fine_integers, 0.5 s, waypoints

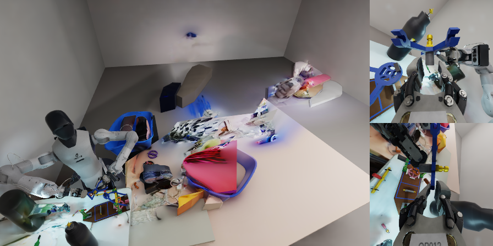R 482 -6 361, 37 84 -39, 81 -10 57, 10. L 460 75 342, 64 -75 18, -57 -31 76, 35. Camera 1532 217 1658, -66 42 -62, 53 85 0
48211,-614,36081,-14808,-19072,-15609,1016,45958,7514,34153,14912,129,11527,3505

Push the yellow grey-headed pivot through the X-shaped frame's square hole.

48202,-611,36071,-14800,-19079,-15599,0,43878,9677,33142,15027,174,11429,3591
